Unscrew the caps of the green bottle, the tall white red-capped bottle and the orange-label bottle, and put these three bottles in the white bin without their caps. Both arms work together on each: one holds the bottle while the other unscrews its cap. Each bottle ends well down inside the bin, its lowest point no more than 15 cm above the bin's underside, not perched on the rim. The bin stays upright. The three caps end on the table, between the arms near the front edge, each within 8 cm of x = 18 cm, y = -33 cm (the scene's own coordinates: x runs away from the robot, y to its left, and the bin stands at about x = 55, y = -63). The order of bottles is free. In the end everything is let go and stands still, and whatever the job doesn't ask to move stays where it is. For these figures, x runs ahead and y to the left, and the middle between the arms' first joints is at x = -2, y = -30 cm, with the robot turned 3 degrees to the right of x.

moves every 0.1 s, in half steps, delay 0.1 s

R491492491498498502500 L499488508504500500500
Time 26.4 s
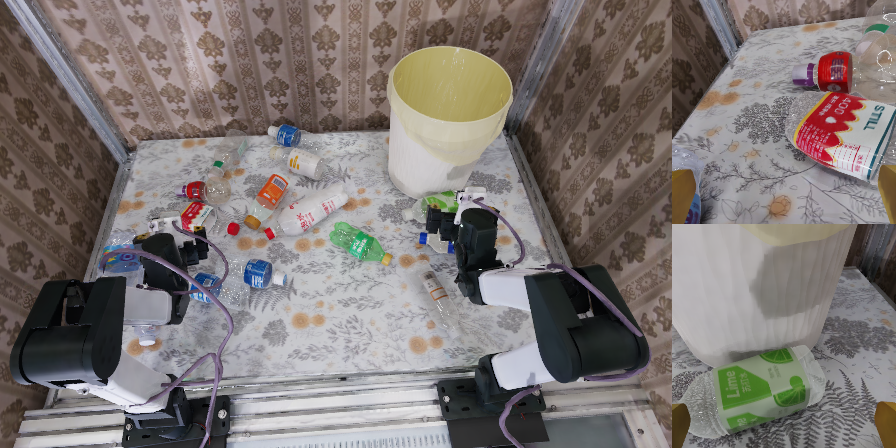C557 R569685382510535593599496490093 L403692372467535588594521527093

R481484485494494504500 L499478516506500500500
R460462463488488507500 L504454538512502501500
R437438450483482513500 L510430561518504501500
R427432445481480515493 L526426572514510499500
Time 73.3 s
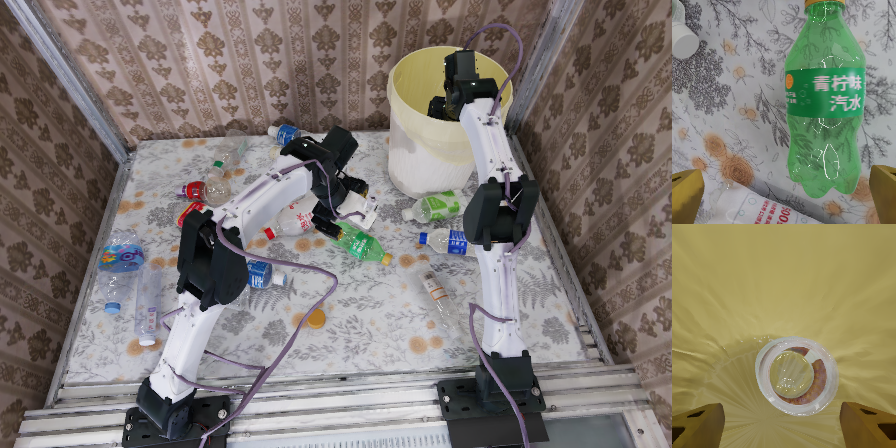C557 R571675441512580558598499480058 L509690375537593507445528421084

R500504496 L496508494
R500504496 L496508494
R500504496 L496508494
R500504496 L496508494
R500504496 L496508494
R500504496 L496508494
R502504496 L496508494
L496508494
L496508496
L496508496
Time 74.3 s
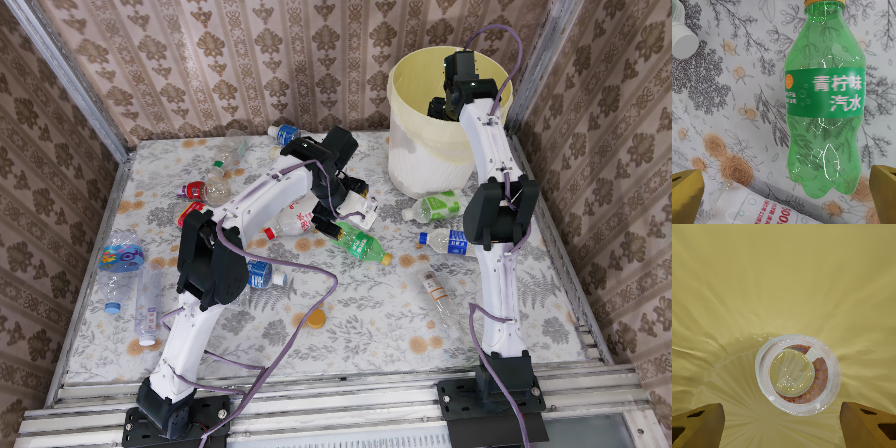C557 R571676441512581558598500480058 L509690375537593507445528421084

L496506496
L496506496
L496506496
L498506496
R500496498 L498506496
R498496500 L498504498
R498496500 L498504498
R500494500 L498504498
R500492502 L498504498
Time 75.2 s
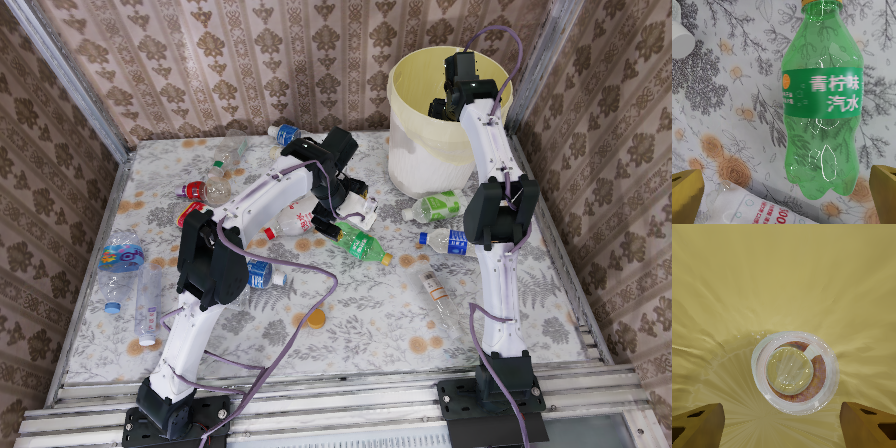C557 R571677441512581557598499480058 L509690375537593507445527421084

R500492502 L498504498
R498492502 L498504498
R498492502 L498504498
R500492502 L498504498
R500492502
R498492502
R498492502
R500490504
R500490504
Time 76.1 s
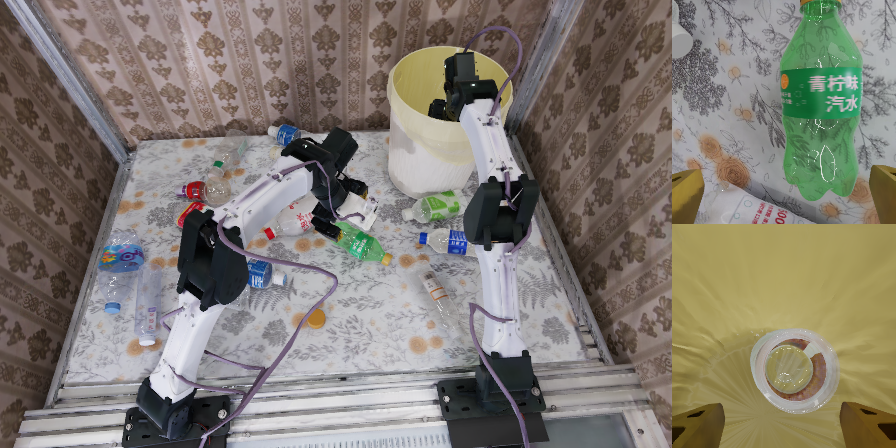C557 R571677440512582556598499480058 L509691375536593506445527421084

R498488504
R500488504
R500472502508500501500 L500520496496500504500
R498454500510500501500 L502542494492498507500
R498424498516500501500 L503566492487498511500
R498384500526500502500 L504576492485498511500
R498360496530500502500 L504570494487498509500
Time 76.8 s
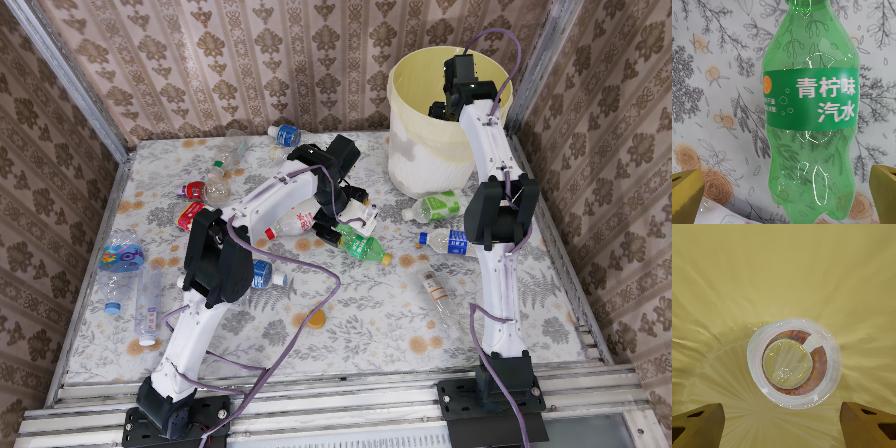C557 R571678440512582555598499480058 L509699374533594501444520420084

R497348490532500502500 L502550496492496507500
R495352484532498502500 L504532500494496506500
R495360482530498502500 L504524500496496504500
R495396488524498502500 L504512502
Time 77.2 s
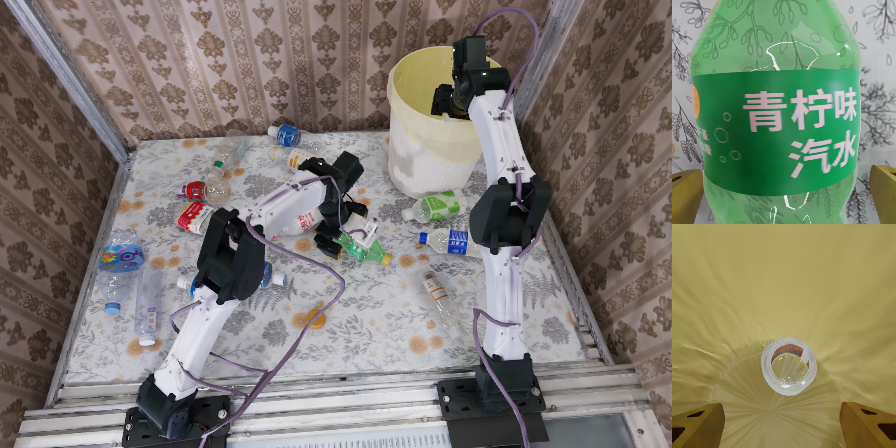C557 R571661437512576564598502480058 L508711372528596494443512419084

R479408483520496505500 L502510500498496504500
R466418472515492509500 L502510500498496504500
R456418463513490511500 L500516498496496504500
R445414450511486515500 L500518498496496504500
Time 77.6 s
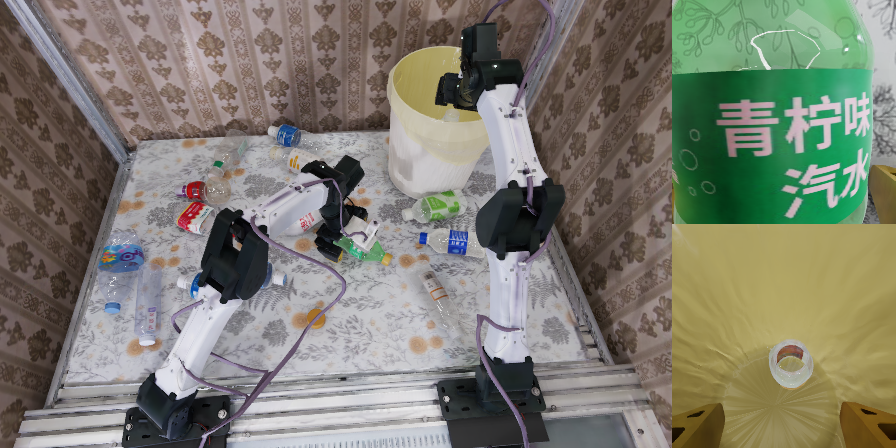C557 R570651434510573567598505481058 L508713372527596492443509419084

R431414444509482517500 L500522498496496504500
R418428437503480518500 L500526496496496506500
R431450450501484514500 L500526496496496506500
R433458448497484514500 L498526496496496506500
